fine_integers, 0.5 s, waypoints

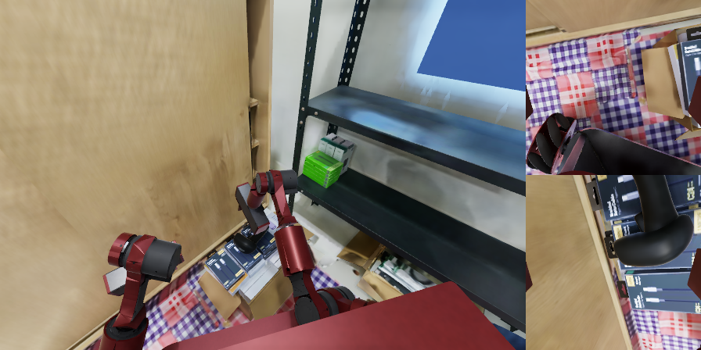R 604 -74 436, 35 12 -93, -89 -26 -37, 92. L 442 217 471, 32 13 -94, 36 -93 0, 92. Base. Head -14 40. Camera 89 -14 1088, 74 -18 -64, -24 -97 0
60415,-7422,43613,-22536,16829,-2986,9153,44215,21654,47065,-29785,-5469,-5290,9166,0,0,0,-2418,6971

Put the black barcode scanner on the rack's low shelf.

58066,-9613,36218,-27208,14844,-8828,9156,44209,21663,47053,-29785,-5479,-5286,9163,0,0,0,-2417,6971
